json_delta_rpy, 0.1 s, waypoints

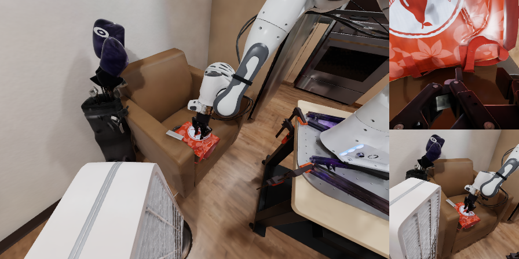R 585 132 -55, 5 24 -97, -92 38 4, 45. Camera 390 549 534, 31 -57 -76, -88 -47 0

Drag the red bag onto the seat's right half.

{"arm": {"position": {"x": 14.3, "y": 24.3, "z": -19.5}, "rotation": {"roll": 1.0, "pitch": -2.1, "yaw": 1.9}}}
